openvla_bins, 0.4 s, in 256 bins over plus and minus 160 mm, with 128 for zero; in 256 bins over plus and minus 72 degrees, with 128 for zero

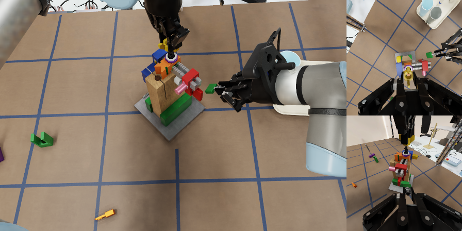R 124 -70 665, -61 -6 79, 52 -78 34, 17. L -12 -174 624, 6 43 90, 61 70 -38, 28. Camera 809, -4 -41 -91

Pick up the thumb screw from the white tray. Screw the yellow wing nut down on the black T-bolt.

128 128 128 128 128 128 1 128 128 128 128 128 128 0
